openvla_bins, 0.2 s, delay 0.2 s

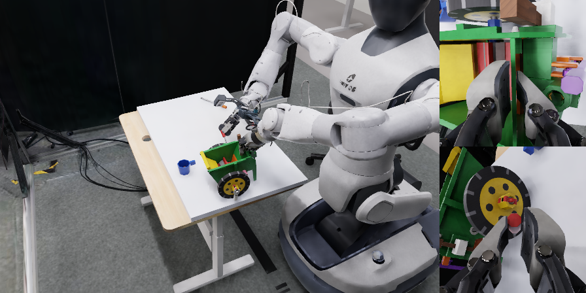R 16 -62 1453, -60 69 -40, -29 28 92, 11. L 82 11 1302, -46 37 81, 88 10 46, 4. Camera 971, 0 -78 -63

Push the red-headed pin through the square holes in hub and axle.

128 128 125 139 103 123 0 128 128 128 128 128 128 0
